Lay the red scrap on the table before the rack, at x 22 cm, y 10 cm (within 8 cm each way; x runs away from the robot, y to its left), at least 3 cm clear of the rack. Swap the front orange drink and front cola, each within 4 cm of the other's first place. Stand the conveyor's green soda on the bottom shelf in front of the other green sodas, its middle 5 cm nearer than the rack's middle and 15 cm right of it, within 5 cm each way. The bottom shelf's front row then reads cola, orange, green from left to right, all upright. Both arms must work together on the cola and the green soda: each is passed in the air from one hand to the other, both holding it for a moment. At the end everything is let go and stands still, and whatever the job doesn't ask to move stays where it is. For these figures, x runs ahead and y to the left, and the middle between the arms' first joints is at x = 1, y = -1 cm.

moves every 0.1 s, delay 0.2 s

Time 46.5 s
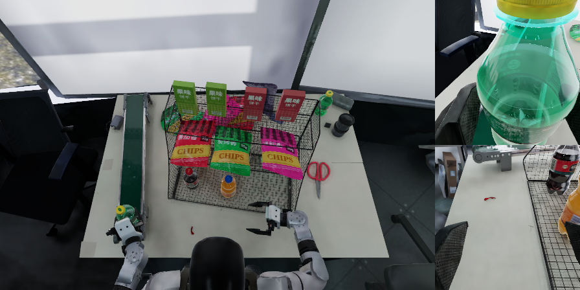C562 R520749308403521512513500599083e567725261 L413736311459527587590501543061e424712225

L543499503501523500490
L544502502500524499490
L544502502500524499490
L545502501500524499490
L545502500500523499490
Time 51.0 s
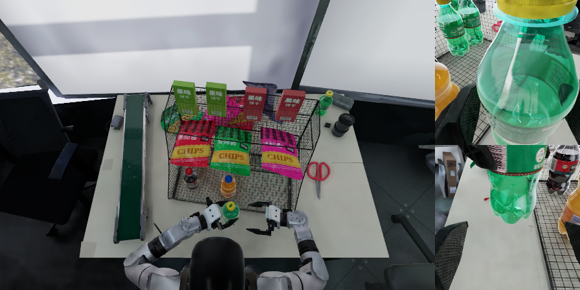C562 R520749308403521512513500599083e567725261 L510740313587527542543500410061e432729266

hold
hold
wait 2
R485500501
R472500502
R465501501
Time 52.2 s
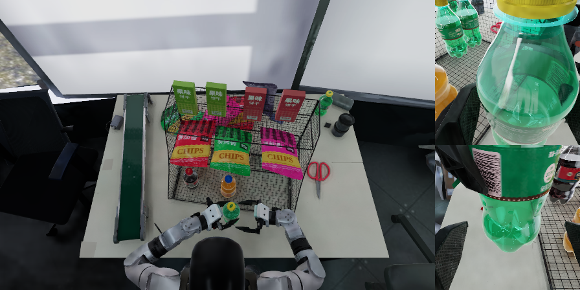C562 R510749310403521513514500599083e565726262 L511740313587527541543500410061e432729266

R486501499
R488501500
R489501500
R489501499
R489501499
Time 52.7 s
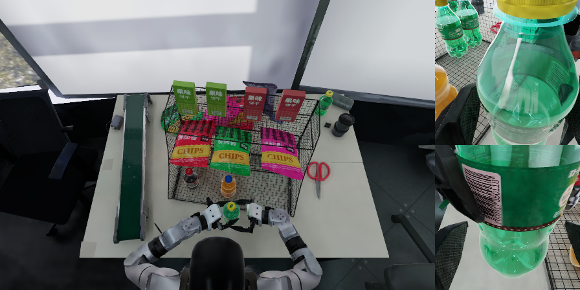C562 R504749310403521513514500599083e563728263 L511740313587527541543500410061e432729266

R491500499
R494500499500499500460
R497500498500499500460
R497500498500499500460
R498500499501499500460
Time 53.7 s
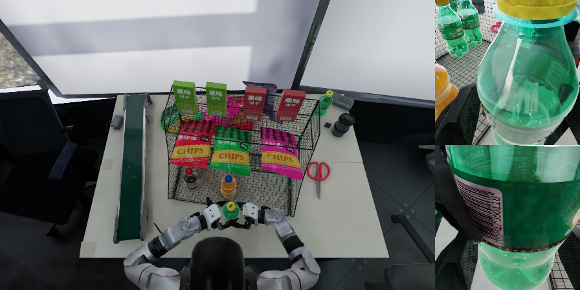C562 R501749310403522513513500599058e562728264 L510740313587527541543500410061e432729266

hold
L501500499500500500524
L501500499500500500524
L500501500499500500521
R502497503 L497508501498499503505
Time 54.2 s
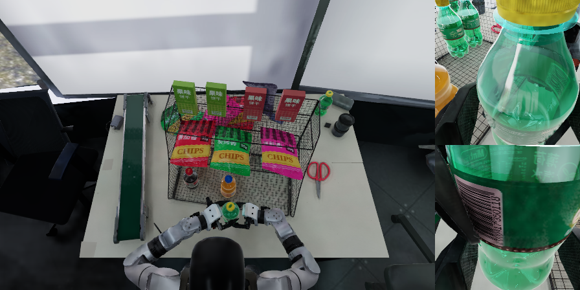C562 R501750310403522512513500599058e562728264 L511739313588525541542500409071e432729266

R502497503 L497508501498499502500
R501497502 L497506501
R501496502 L498505500
R506498505500507500490 L486502493
R512501509500512500490 L473501487
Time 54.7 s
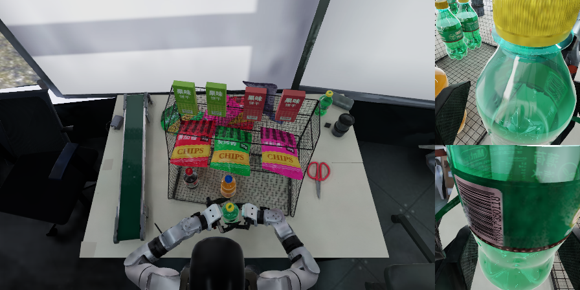C562 R501750310403522512513500599058e562729264 L511739313587526541543500410083e432729266

R514503510500514500490 L469497485
R515503511500515500490 L471491484502501498500
R516502511501516500490 L469491483502501497500
R515501510501515500490 L470492484502501498500
R516502512501517500490 L484490492503501497500
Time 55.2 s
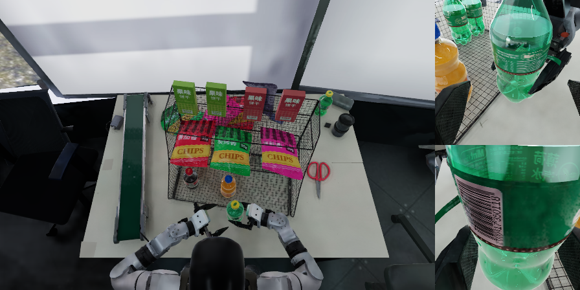C562 R506752313407523529530501595058e564728260 L498742307586529542544499410083e424724257

R519503514501519500490 L496490498503501497500
R523504515501522500490 L501494499
R524503515501523500490 L500497499
R523502515501523500490
R522502516501522500490
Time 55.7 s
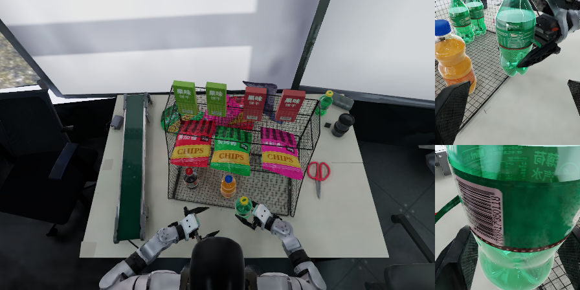C562 R514754318419523554556501583058e565729253 L492740305587527542543500410083e421719251

R522504515501522500490
R523506514501522500490
R523506513501522499490
R524506513501522498490
R524506513500522497490
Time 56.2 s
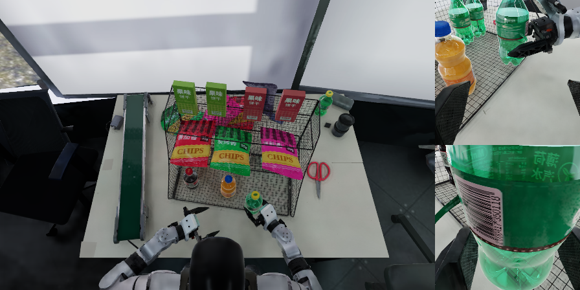C562 R524755325442522579581502559058e563730248 L492740305587526542543500410083e421719251

R523507512500522498490
R523507512500522498490
R523507512500522498490
R524508513499522497490
R523507513500521497490
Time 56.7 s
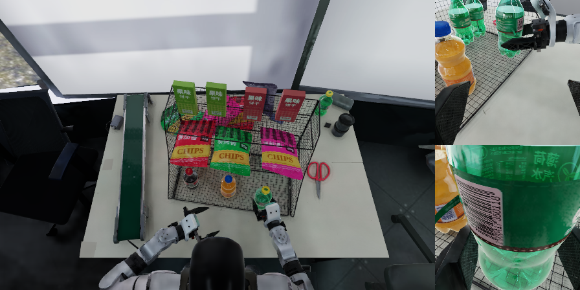C562 R535758332473522594596502527058e559734247 L492740305587526542543500410083e421719251

R516509519500515496490
R510511521500509496490
R505511521500504496490
R502508511500502497490
R500507509
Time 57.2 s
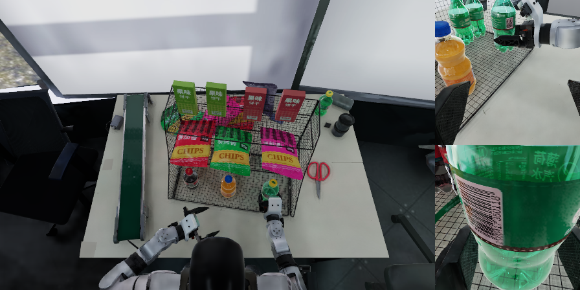C562 R543761340498523597600502501058e554737252 L492739305587526542543500410083e421719251

R497506508501498497490
R496506510501498497490
R496505508501498497490
R496503506501498498490
R496504503501498498490
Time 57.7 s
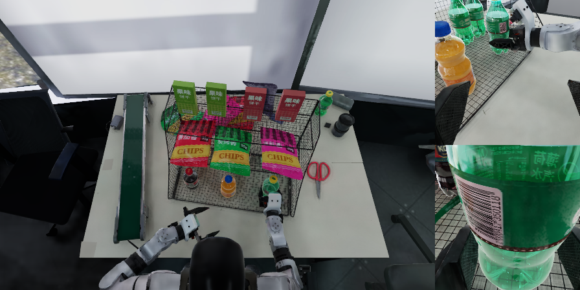C562 R544765345501524597600501499058e551738257 L492739305587526542543500410083e421719251

R496505502501498497490
R495506501501498497490
R495503501501498497490
R494501501501497498490
R495501500500497497490
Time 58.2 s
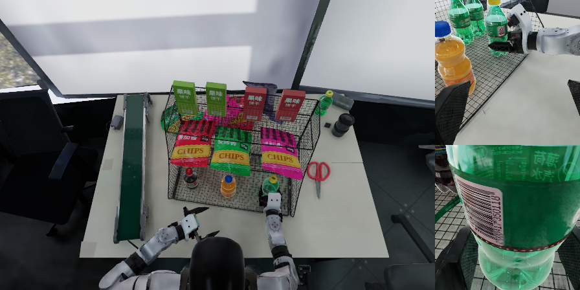C562 R545767346501523597600502498058e549738259 L492739305587526542543500410083e421719251

R494501500500497497490
R494501499500498497490
R494501499500498497490
R494501499
R495501500
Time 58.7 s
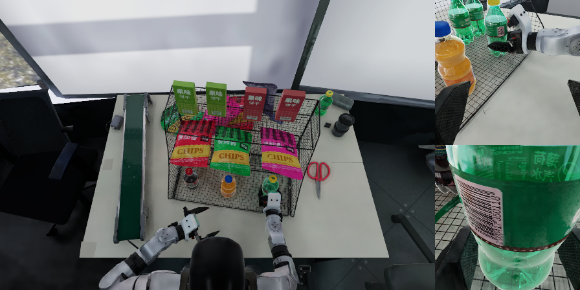C562 R544767346501523597600500499058e549738259 L492739305587526542543500410083e421719251

R497501500
hold
hold
hold
R500501500500500500526
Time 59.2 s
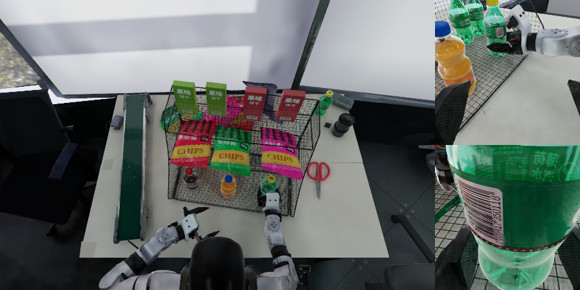C562 R543767346500523597600499500058e549738259 L492739305587526542543500410083e421719251

R500501500500500500526
R500501499500500500522
R501503498499500500505
R501503498
R501503498
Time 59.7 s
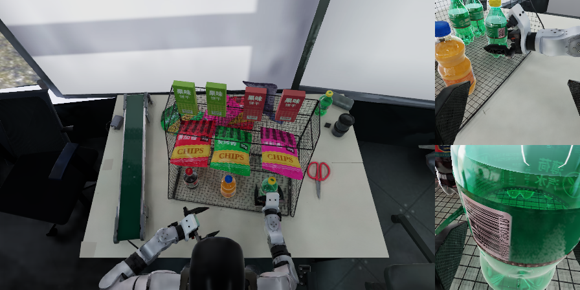C562 R543767346499521598600499501083e549738260 L492739305587526542543500410083e421719251

R501502499
R501493486
R501485474
R500476467
R497471469
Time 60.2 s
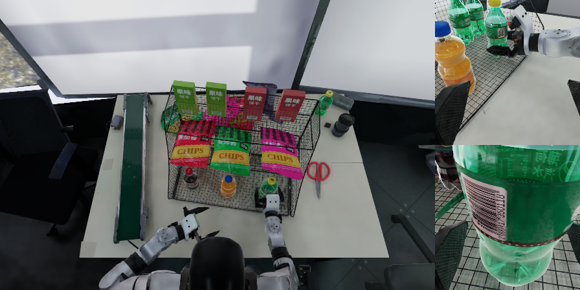C562 R544767343499523597600498501083e550738256 L492739305587526542543500410083e421719251

R498472468
R498472467
R500480480
R501487493
R502495501
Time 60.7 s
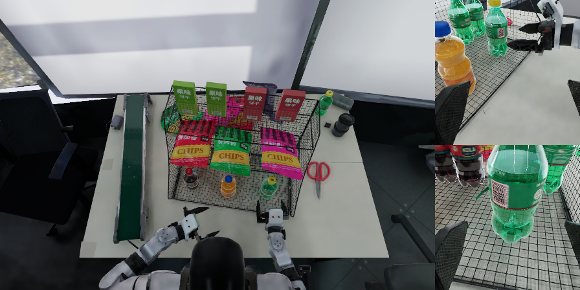C562 R543758327498523597600498502083e556735241 L492739305587526542543500410083e421719251

R503499500
R503499500
R503499500
R502500500
hold
hold
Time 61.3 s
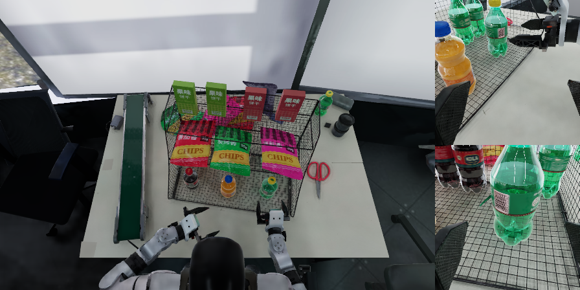C562 R543756327498522598600499502083e557734239 L492739305587526542543500410083e421719251

hold
hold
hold
hold
hold
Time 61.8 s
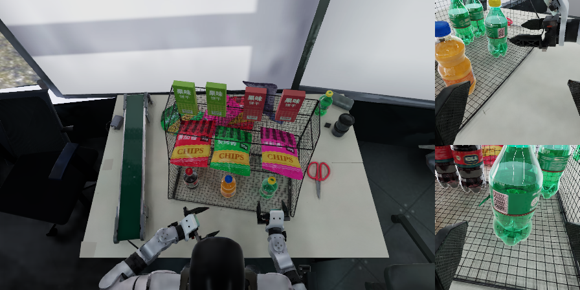C562 R543756327499522598600499502083e557734239 L492739305587526542543500410083e421719251

hold
hold
hold
hold
hold
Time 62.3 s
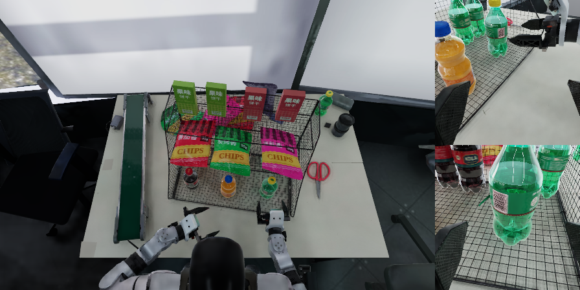C562 R543756327499522598600499502083e557734239 L492739305587526542543500410083e421719251

hold
hold
hold
hold
hold
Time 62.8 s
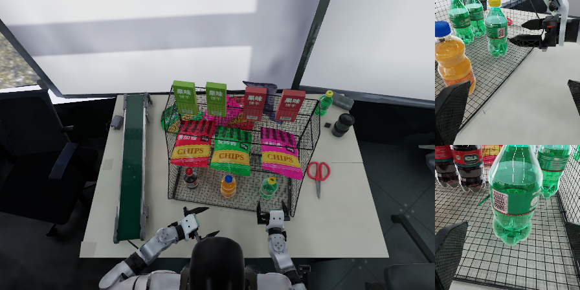C562 R543756327499522598600499502083e557734239 L492739305587526542543500410083e421719251

done
